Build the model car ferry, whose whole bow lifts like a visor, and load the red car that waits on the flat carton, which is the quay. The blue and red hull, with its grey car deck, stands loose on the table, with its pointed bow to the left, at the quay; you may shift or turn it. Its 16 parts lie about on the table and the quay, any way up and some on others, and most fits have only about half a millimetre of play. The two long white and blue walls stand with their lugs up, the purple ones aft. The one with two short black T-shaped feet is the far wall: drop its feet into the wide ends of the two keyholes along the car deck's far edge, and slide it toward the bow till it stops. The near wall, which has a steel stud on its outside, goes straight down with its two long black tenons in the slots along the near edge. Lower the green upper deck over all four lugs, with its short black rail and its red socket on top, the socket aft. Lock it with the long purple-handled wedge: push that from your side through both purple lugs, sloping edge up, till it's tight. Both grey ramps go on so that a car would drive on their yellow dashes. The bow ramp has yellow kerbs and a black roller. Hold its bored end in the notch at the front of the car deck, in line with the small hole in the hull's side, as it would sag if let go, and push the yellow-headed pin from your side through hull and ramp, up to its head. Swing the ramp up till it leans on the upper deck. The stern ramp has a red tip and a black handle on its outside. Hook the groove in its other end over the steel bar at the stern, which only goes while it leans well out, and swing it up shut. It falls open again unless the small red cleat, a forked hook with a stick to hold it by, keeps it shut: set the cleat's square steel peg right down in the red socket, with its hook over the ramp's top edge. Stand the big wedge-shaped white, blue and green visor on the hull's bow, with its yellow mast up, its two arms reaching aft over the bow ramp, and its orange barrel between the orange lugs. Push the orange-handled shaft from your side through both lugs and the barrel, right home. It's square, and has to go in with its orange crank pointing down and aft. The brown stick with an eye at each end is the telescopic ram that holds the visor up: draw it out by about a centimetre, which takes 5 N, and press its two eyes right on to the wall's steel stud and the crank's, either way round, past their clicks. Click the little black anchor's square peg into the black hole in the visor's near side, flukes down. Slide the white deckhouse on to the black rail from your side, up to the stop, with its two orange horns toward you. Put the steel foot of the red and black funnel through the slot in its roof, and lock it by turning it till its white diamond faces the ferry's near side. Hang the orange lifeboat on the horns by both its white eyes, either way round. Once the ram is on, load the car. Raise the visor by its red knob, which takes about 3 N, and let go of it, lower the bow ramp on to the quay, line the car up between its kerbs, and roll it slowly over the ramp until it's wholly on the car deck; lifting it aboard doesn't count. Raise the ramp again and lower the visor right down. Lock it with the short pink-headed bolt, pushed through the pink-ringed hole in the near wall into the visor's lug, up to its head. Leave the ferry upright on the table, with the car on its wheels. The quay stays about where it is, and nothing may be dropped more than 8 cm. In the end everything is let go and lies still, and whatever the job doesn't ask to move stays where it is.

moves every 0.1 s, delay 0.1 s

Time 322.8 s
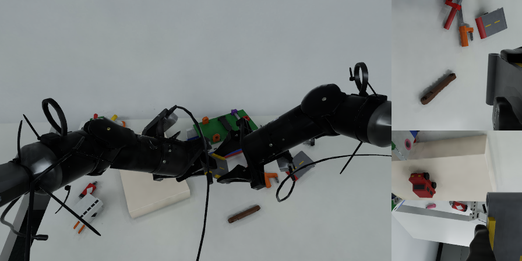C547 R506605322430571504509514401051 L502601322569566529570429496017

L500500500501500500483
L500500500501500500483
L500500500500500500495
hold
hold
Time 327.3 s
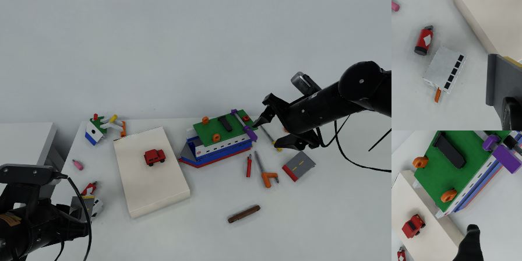C547 R537605345458583536577554466062 L440604300508580560599500487004

R523526519512483483500
R523528519510483483500
R523530519509483482500
R523531519509483482500
R523529521510483482500
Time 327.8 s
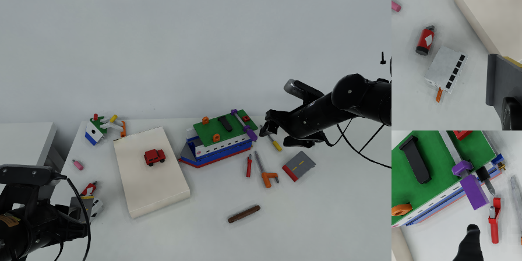C547 R545617352467587537592538492062 L440604300508579560599500487004

R523528522510482482500
R522527522510483482500
R516518516507488487500
R515516514506489489500
R514514514506490490500
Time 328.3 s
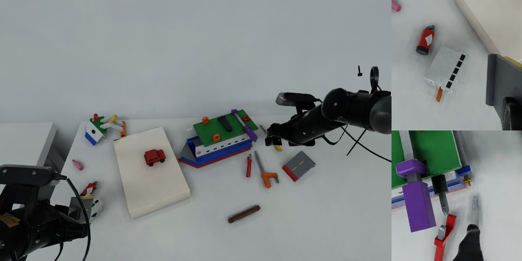C547 R551627357476589539597520513062 L440604300508579560599500487004

R514515514506490490500
R512512512505492491500
R510509510505493493500
R509507509505494494500
R509506509504495494500
